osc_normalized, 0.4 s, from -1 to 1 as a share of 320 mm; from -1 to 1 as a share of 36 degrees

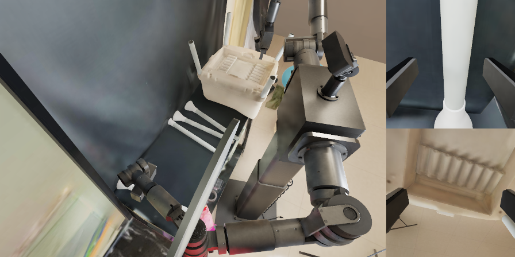R 176 -492 371, -1 -1 -100, -1 -100 1, 80. L 636 269 53, 17 -3 -99, 18 98 0, 56. Camera 337 602 1076, 11 -58 -80, -98 -20 0

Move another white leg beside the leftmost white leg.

[0.000, 0.000, 0.000, 0.000, 0.000, 0.000, -1.00, -0.032, -0.118, 0.128, -0.009, -0.053, -0.045, -0.41]
